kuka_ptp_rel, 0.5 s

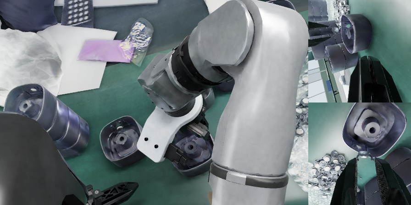R joints -123 -47 123 -24 37 22 43, 228 -82 87, 0 0 -100, 72 70 0, 20. L joints 16 58 -16 -37 57 -25 -14, 157 49 61, 41 -77 -48, -22 43 -88, 0. Camera -48 -193 702, 47 25 -84, -9 -94 -33

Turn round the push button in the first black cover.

R: PTP_REL {A1 9.15, A2 1.81, A3 -10.38, A4 3.49, A5 18.83, A6 20.82, A7 -12.06}
R: GRIP(0.0)
L: PTP_REL {A1 0.37, A2 -0.09, A3 0.08, A4 -0.19, A5 0.25, A6 0.02, A7 0.07}
